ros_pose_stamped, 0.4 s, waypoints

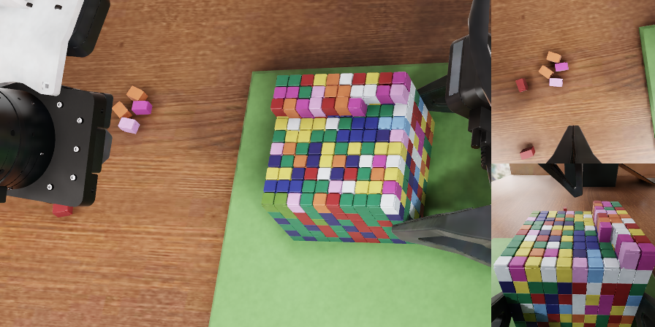R 326 10 28, -2 99 -14, 100 2 0, 81. L 325 216 55, 40 -4 -92, -12 -99 -1, 0. Camera 25 -203 698, 37 41 -83, 18 -91 -37
right_pose: {position: {x: 0.3262, y: 0.0100, z: 0.0280}, orientation: {x: -0.527, y: -0.539, z: -0.459, w: 0.471}}
right_gripper: {position: 0.0806}
left_pose: {position: {x: 0.3252, y: 0.2159, z: 0.0550}, orientation: {x: 0.977, y: -0.060, z: 0.205, w: 0.008}}
left_gripper: {position: 0.0000}

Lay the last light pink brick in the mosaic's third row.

right_gripper: {position: 0.0784}
left_pose: {position: {x: 0.3487, y: 0.2255, z: 0.0573}, orientation: {x: 0.977, y: -0.093, z: 0.194, w: 0.015}}
